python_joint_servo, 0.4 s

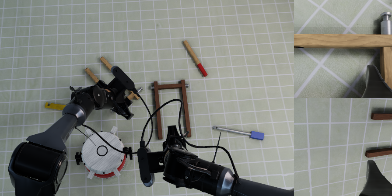R joints 64 90 -71 -23 66 -23, 215 -37 148, 36 -5 -93, 93 10 35, 20. L joints -19 115 -71 -33 27 59, 416 91 18, 31 -38 -87, -78 -63 0, 28. Camera -5 42 1074, 37 -2 -93, -4 -100 0
right.servo_j([1.122, 1.568, -1.236, -0.399, 1.160, -0.400])
right.gripper.move(0.020)
left.servo_j([-0.334, 2.008, -1.238, -0.580, 0.470, 1.036])
left.gripper.move(0.028)

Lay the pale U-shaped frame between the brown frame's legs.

right.gripper.move(0.019)
left.servo_j([-0.337, 2.020, -1.238, -0.592, 0.459, 1.048])
